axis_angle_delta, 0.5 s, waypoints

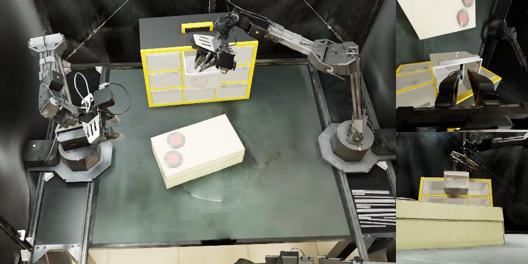R 166 57 281, -9 48 -87, -14 86 48, 24. L -58 303 268, 15 -69 -71, 97 23 -1, 61. Camera -747 101 1264, 56 -3 -83, -4 -100 0

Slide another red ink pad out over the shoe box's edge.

right position: -1.6 -1.3 5.3; rotation: -0.01 -0.72 0.70 5.5; gripper: 2.4
left position: 0.0 0.0 0.0; rotation: 0.22 0.45 0.86 0.1
